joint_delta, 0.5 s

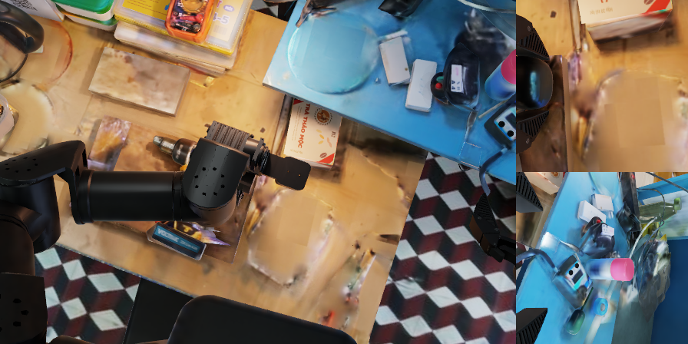R joints 28 -11 -34 -156 -5 67 42, 382 -336 296, 80 22 -56, 29 -96 3, 108. L joints -38 31 -79 -108 -43 69 -80, 335 88 49, 4 2 -100, -99 10 -4, 63. Camera 157 12 1169, 17 4 -98, 25 -97 0

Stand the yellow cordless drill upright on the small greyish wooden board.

L501526483431453526515459
